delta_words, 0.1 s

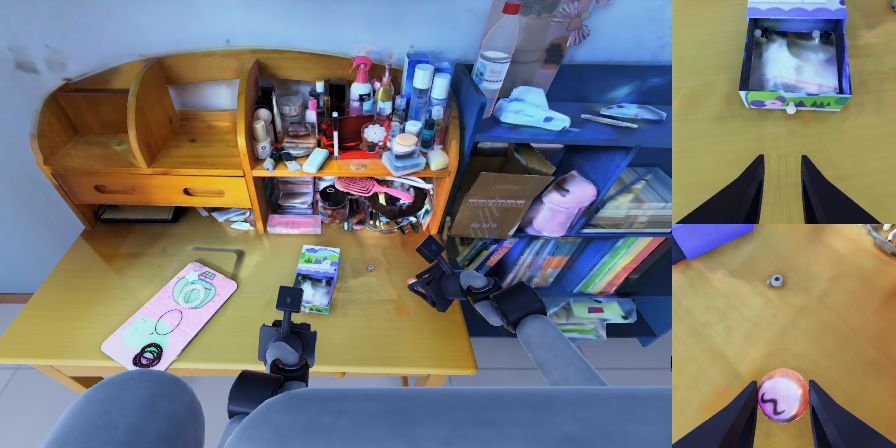R 182 624 429, -54 67 50, 67 -2 74, 32. L -77 630 325, 11 65 76, 99 0 -14, 24. Base. Camera 675, 0 71 70, 100 0 0

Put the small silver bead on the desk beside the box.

R left 1 up 6 close 4 L right 0 open 1 B500500500
